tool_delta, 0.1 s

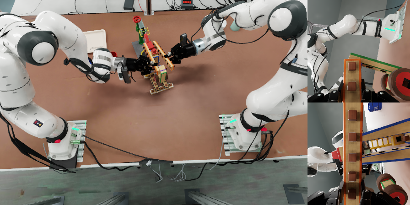R 67 810 618, -92 0 -40, 9 98 -20, 32. L 4 802 559, 98 -9 -15, 6 98 -19, 32. Camera 1030, -1 92 39, 100 1 0

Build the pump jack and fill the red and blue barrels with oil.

R501499503500500500468 L500500500500500500468
